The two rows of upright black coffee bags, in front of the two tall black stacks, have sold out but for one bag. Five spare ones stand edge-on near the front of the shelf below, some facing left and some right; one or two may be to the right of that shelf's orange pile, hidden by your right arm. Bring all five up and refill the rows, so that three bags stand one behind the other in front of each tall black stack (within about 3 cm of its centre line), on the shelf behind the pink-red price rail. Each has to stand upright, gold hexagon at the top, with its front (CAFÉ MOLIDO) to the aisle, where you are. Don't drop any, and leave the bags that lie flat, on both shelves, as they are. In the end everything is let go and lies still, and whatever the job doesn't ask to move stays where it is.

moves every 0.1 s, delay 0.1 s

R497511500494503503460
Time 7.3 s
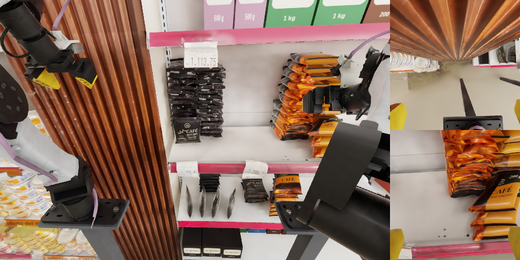C531 R593551361510555583599499489095 L415530370502588548600501495094

R494522500489505506460
R484531503485503508460
R481537503482503508477
R478538503481502506487
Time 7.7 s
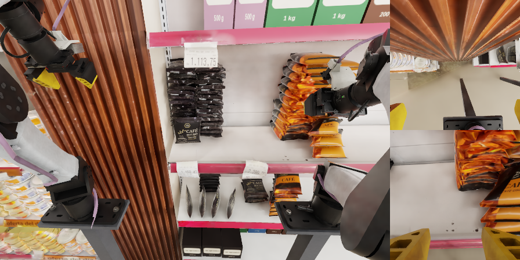C531 R587556362503562578600503494041 L415530370502588548600501495094

R478536502482502503500
R478534501484503501500
R476532501485503499500
R474530501488503497500
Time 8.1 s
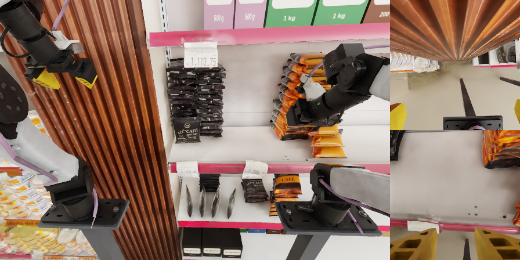C531 R575567363493576564600507503034 L415530370502588548600501495094

R473527502490503495500
R472526500492504494500
R471525500494504493500
R468525498497505492500
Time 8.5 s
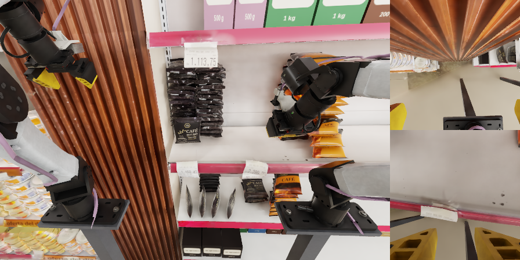C531 R562576361491585551599504511034 L415530370502588548600501495094

R466525496499505492500
R464526494503506491500
R463526493506507492500
R462533490509507491500
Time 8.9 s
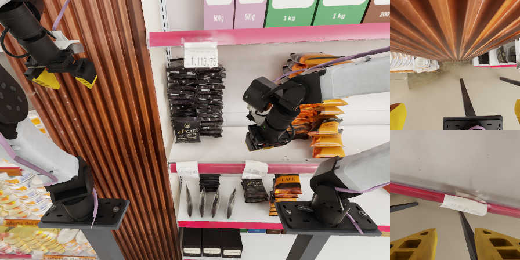C531 R547586357497590544598495518034 L415530370502588548600501495094

R462537489512508491500
R468543490514510492500
R473543493517511493500
R478542498520512497500
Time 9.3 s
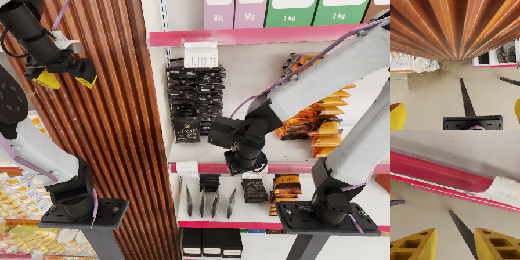C531 R534601350509588547596480519034 L415530370502588548600501495094

R478541500521511499500
R478540503523510502500
R477540504524509504500
R481543507525508506500
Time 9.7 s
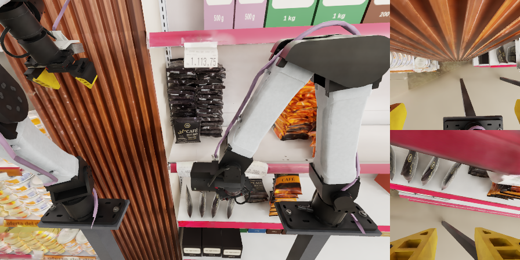C531 R528619346519579558595471509034 L415530370502588548600501495094

R485545509525508507500
R490548515526509508500
R493549520526510510500
R498552529527512512500
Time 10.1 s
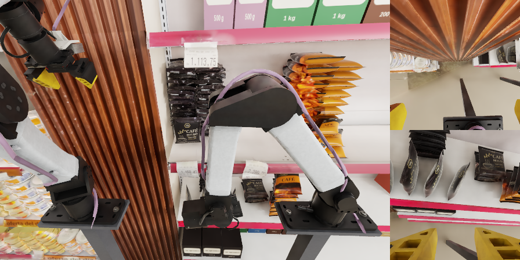C531 R523638347522568570596473497034 L415530370502588548600501495094

R503553535527514514500
R511549535522514509500
R519544534517513504500
R517522523512508500500
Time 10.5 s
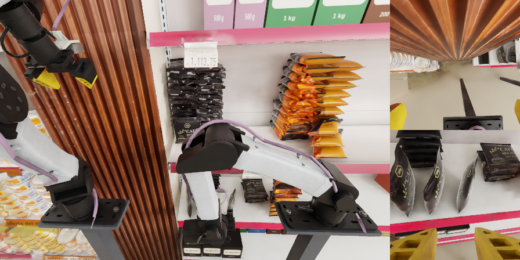C531 R523660355526557578597485479034 L415530370502588548600501495094

R513505513509503498500
R509493507508500497500
R509491504507499495500
R510492504506499494500
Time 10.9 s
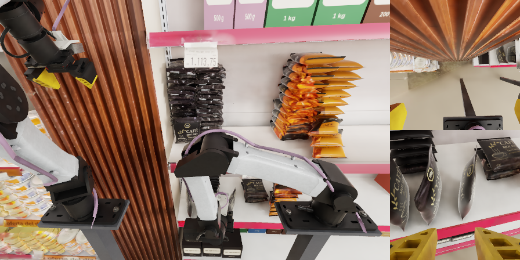C531 R524665359529555579595491472034 L415530370502588548600501495094

R512492503505499493500
R512493502504499493500
R510496501503499495500
R509498500501500496500
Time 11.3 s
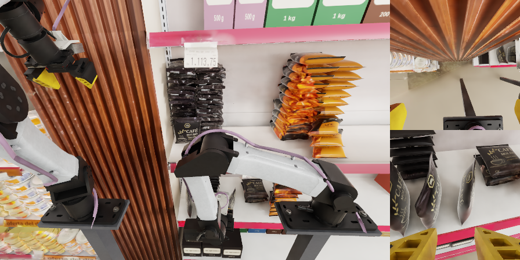C531 R525663360529551581595490472034 L415530370502588548600501495094

R507500499500500497500
R503500499
hold
hold
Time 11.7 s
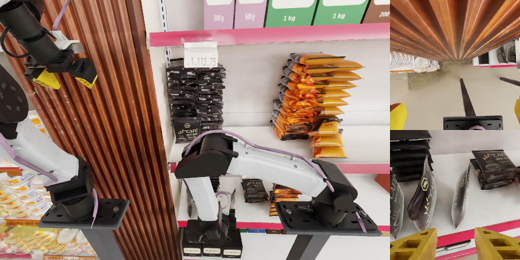C531 R527663360531549582595487472034 L415530370502588548600501495094

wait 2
R500507511499502501500
R502513523498504501500
R509518534497507500500
R515520542497509499500
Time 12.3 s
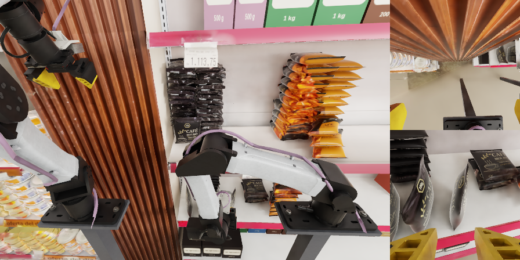C531 R530665363534549580594486469034 L415530370502588548600501495094

R513521538496508496500
R511522533495505494500
R505519525496503495500
R503516519497503498500
